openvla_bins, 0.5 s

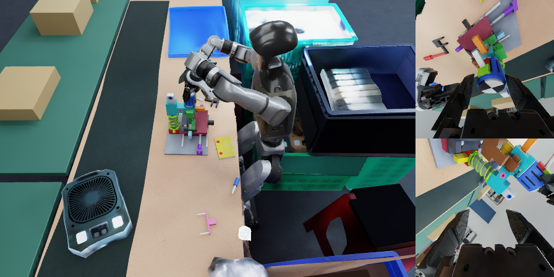R -105 -247 1165, -57 78 -26, 40 -2 -92, 65. L -63 -160 1048, -24 49 84, -56 64 -53, 56. Camera 948, 0 -61 -79

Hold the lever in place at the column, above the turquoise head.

128 128 128 128 128 128 206 131 121 116 128 128 128 174
